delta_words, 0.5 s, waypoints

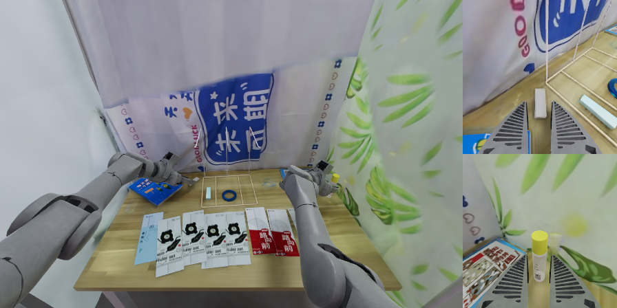R 455 579 638, 73 50 46, 54 0 -84, 43. L -209 620 721, 41 71 57, 81 0 -58, 46. Base. Camera 650, 0 54 84, 100 0 0

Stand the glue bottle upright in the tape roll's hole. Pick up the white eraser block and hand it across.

R right 7 up 1 away 6 close 26 L left 1 down 11 tipaway 0 close 33 B500500500
